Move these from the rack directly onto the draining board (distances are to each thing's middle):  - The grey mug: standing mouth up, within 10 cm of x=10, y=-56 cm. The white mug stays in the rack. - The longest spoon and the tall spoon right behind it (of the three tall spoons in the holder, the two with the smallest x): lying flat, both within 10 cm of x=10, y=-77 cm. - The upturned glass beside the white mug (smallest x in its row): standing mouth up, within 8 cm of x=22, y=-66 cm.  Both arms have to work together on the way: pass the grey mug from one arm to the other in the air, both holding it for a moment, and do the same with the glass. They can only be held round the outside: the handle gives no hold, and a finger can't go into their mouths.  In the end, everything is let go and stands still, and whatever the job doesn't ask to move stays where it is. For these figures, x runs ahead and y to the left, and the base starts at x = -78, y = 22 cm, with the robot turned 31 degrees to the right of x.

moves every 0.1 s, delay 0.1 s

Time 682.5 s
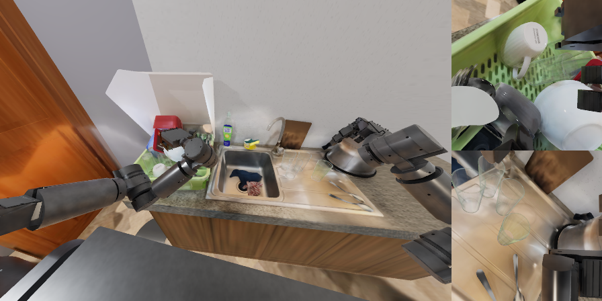C536 R640578374477582552403485482117e639583276 L440596385499598520405493529072e430595315 E512536

L504494505504504496518
L505492507506506494518
L505492507506505494508
L503496504503503497500
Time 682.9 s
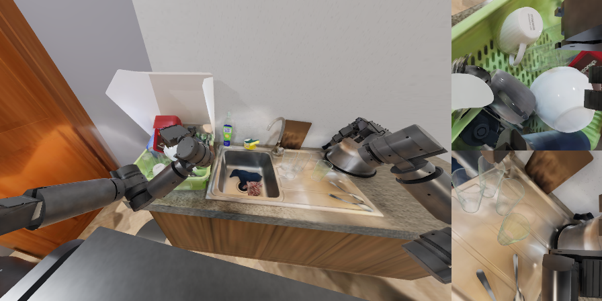C536 R640578374477582552403484482117e639583276 L443592388509596528407498536089e428595315 E512536

hold
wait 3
B501494500
B501489500
B502484500
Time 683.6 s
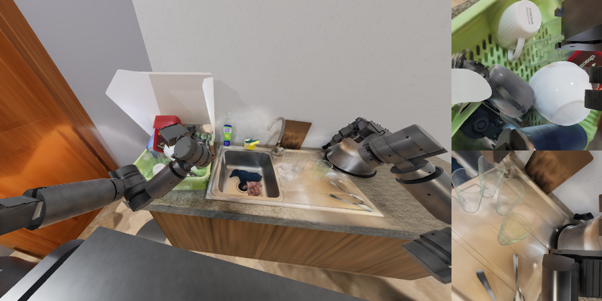C536 R640578373477582552403484482117e639583276 L443591388511595529407499537090e427596315 E512536

B502481500
B502479500
B502479500
B502479500
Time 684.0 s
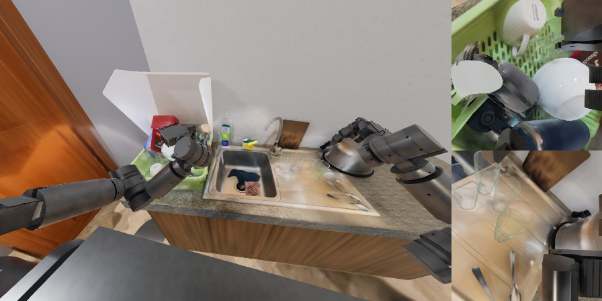C536 R640578371477582552403484482117e638584274 L442592386511595529407499537090e426597313 E512536

B503479500
B503479500
B503479500
B502479500
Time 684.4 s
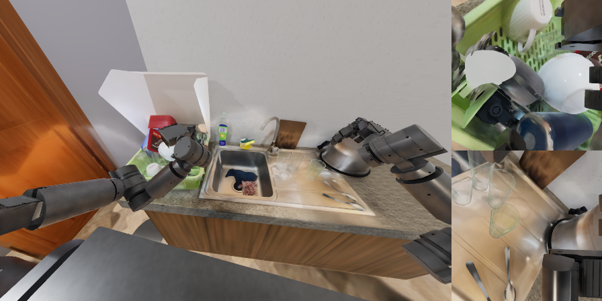C536 R639579373478582552403484483117e638584276 L442593389511595529407499538090e426597316 E512536

B502479500
B502479500
B502479500
B503479500
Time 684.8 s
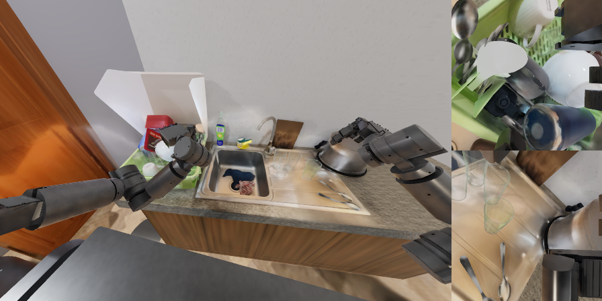C535 R640574374478582552403484483117e638579277 L443588392511595529408499539090e426592319 E512536

B503479500
B503479500
B502484500
B501489500
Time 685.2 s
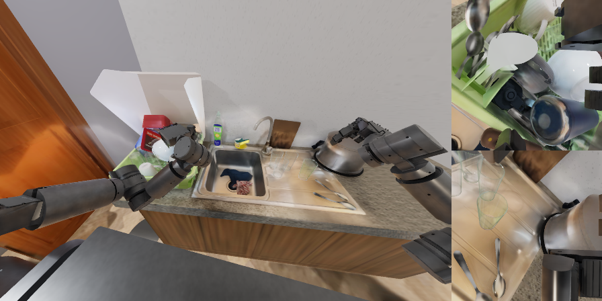C536 R637579371478582552403484483117e635584273 L440593388511595529408499539090e423597315 E512536

B501494500
hold
hold
hold
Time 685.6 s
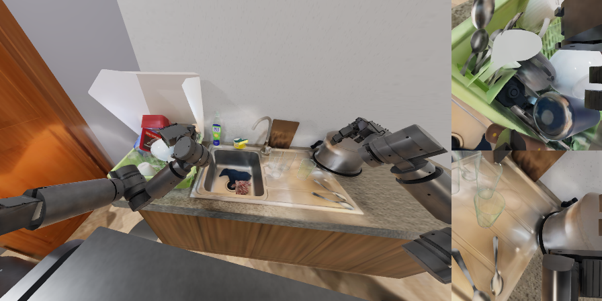C536 R642573377477582552403484482117e641578280 L445587392511595529407499538090e429592319 E512536

L498500500500498497500e502501499
L493502501501495492500e505504496
L485504501502491486500e507509493
L476508500503487481500e510512490
L467512499503484480500e511513488
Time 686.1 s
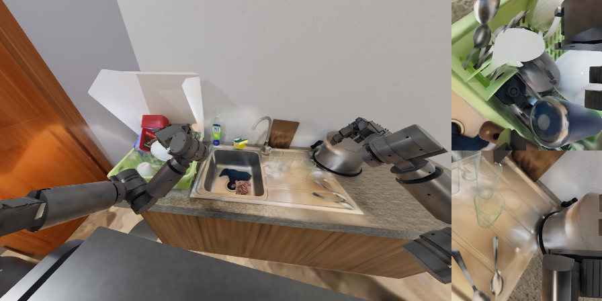C536 R642573377477582552403485482117e641578280 L440588393523592533405514528090e431594317 E512536

L462517496502482481500e511512488
L460519493501482484500e510510490
L466517492500485488500e507508492
L478512494500490493500e505504495
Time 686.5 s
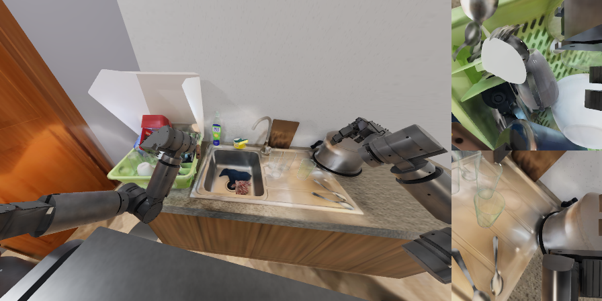C536 R642573377477582552403484482117e641578280 L424595391537582543408538505090e435598313 E512536

L492505497500496498500e502502498
hold
hold
hold
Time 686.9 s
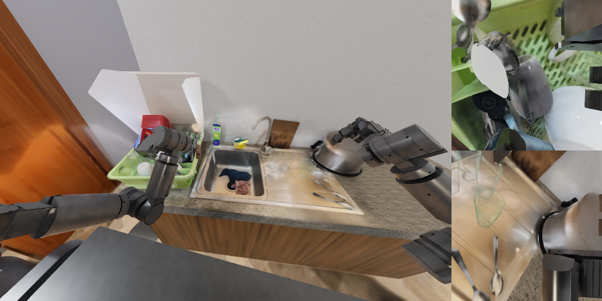C536 R642573377477582552403484482117e641578280 L420597390537581546409542499090e436600311 E512536

hold
L502509502e500503498
L508528504e500509492
L512543504500499501500e500513487
L510537502e500510489
L504516500e500505495
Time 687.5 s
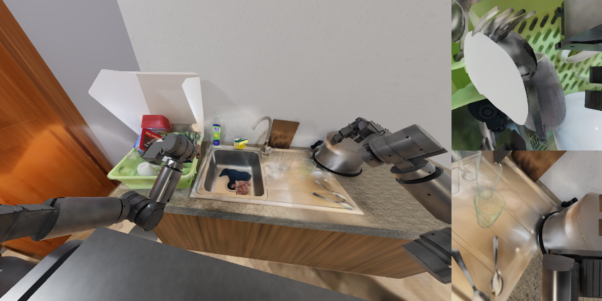C536 R642573377477582552403484482117e641578280 L424610391536581547409542498090e436603308 E512536

L500502500
hold
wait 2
L501502501497500499507
L501504503494500498507
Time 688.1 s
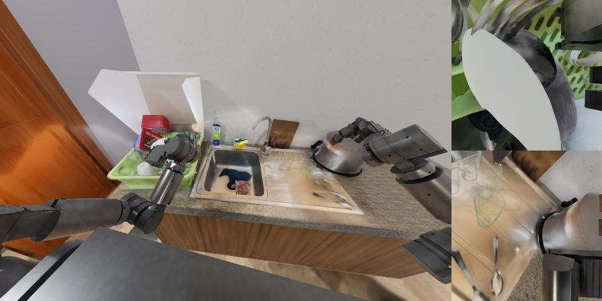C536 R642573377477582552403484482117e641578280 L424612391536581546409542498092e436603308 E512536

L501503504494499498500
L501503503495499498500
L501503503496500498500
L501502503496500499500
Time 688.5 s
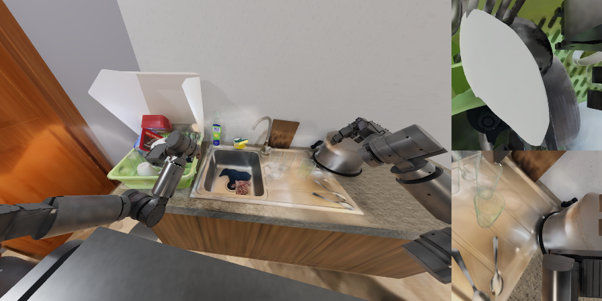C536 R642573377477582552403484482117e641578280 L424614393538584540410543493096e438600310 E512536

L501502501
L500502500
L499503500
L499503500
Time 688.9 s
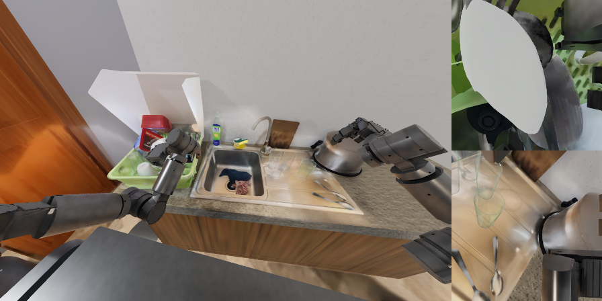C536 R642573377477582552403484482117e641578280 L425614393538585537410544492096e438598311 E512536

L500502500
L500502501
L499502500
L499503500
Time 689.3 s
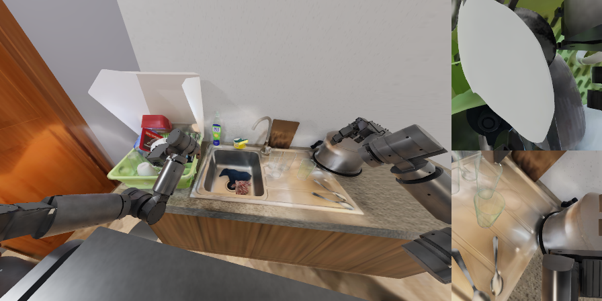C536 R642573377477582552403484482117e641578280 L425615393538585537411544492096e438598311 E512536

L500503500
L500502500
L500502500
L499502500
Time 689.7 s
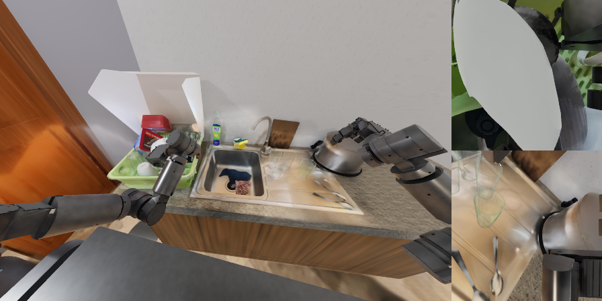C536 R642573377477582552403484482117e641578280 L425616393538585537411544492096e438599311 E512536

L499503500
L500502500
hold
hold
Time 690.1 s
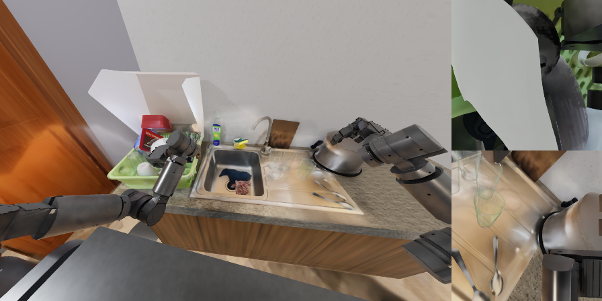C536 R642573377477582552403484482117e641578280 L424617393538585537411544492096e438599311 E512536

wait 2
L499503500
L499505500
L499505500
L498505500
L499505500
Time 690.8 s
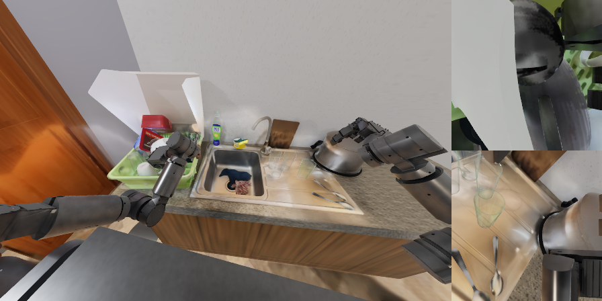C536 R642573377477582552403484482117e641578280 L424619393538585537411544492096e438600310 E512536

L499503500
L500502500
L500503500
L500503500
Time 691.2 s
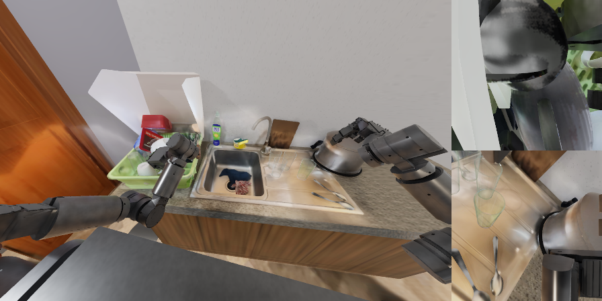C536 R642573377477582552403484482117e641578280 L424620393538585537411544492096e437601310 E512536

L501503500
L500503500
L500503500
L501502500
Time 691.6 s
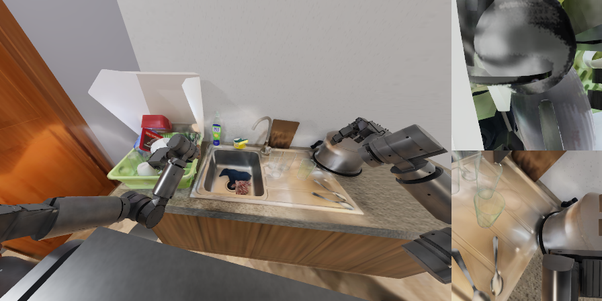C536 R642573377477582552403484482117e641578280 L424621394538585537410544492096e437601310 E512536

L500503500
L500503500
L501503500
L501504500
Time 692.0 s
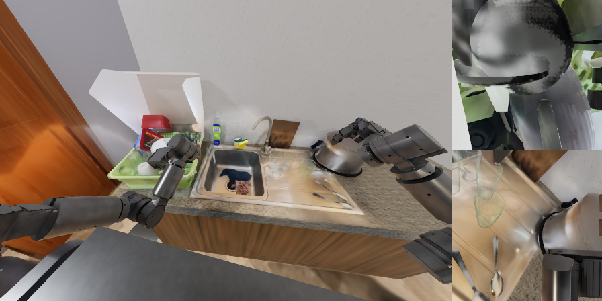C536 R642573377477582552403484482117e641578280 L423621394538585537410543493096e437601310 E512536

L501505500
L501506500
L500506500
L500507500
L501506500
L501507500
L501506500
L501507500
L501507500
L501507500 B501498505
L502507501 B501498506
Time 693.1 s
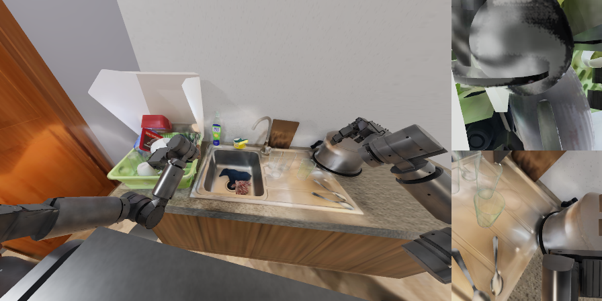C536 R642573377477582552403484482117e641578280 L423621394538585537410543493096e437601309 E512536

L502507501 B501498506
L502507501 B501498506
L501507501 B501498506
L500507501 B501498505
L500506501
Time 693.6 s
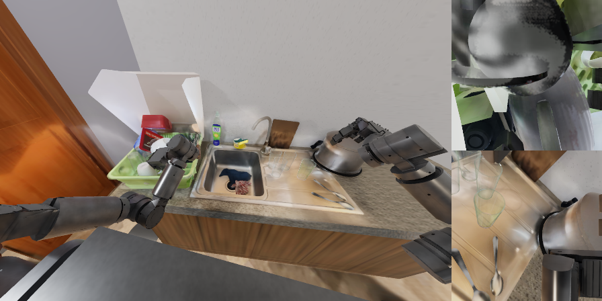C536 R642573377477582552403484482117e641578280 L423621394538585537410543493096e437601309 E512536

L501506501
L500501497495504499500
L499497494490507500500
L499495495493505500500
L500498498495503500500
L500501499494504500500
